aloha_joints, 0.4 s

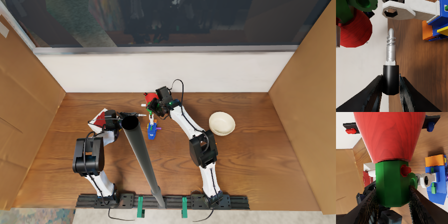R joints 29 120 108 -36 -20 58, 469 72 210, 39 60 -70, -19 -69 -70, 40. L joints 4 105 51 24 36 94, 468 183 133, 74 -54 -41, -47 2 -88, 20. Camera -91 -44 1017, 55 2 -83, 1 -100 -1
[0.066, 1.828, 0.885, 0.427, 0.627, 1.645, 0.20, 0.498, 2.097, 1.893, -0.621, -0.350, 1.007, 0.41]

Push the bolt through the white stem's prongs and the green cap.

[0.066, 1.828, 0.885, 0.427, 0.627, 1.645, 0.00, 0.499, 2.087, 1.860, -0.594, -0.340, 1.021, 0.00]
